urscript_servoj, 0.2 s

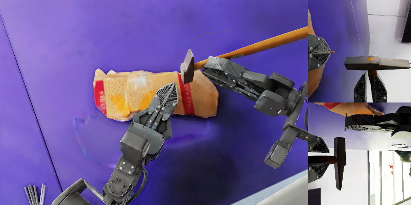R joints 2 -71 53 -113 43 9 -38, 384 -171 160, 77 63 -2, 2 0 100, 21. L joints -26 29 -82 -78 31 -27 13, 400 -98 65, 64 -77 -9, -77 -64 0, 3. Camera 152 52 847, 29 -13 -95, -40 -92 0
servoj([0.0295, -1.2315, 0.9246, -1.9669, 0.7589, 0.1627, -0.6713]) # right
rq_move(206) # right
servoj([-0.4486, 0.4985, -1.4347, -1.3699, 0.5418, -0.4751, 0.2333]) # left
rq_move(248) # left

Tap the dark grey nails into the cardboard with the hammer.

servoj([0.0238, -1.2288, 0.9235, -1.9596, 0.7729, 0.1594, -0.6827]) # right
rq_move(255) # right
servoj([-0.4449, 0.4813, -1.4325, -1.3403, 0.5386, -0.4925, 0.2279]) # left
rq_move(255) # left
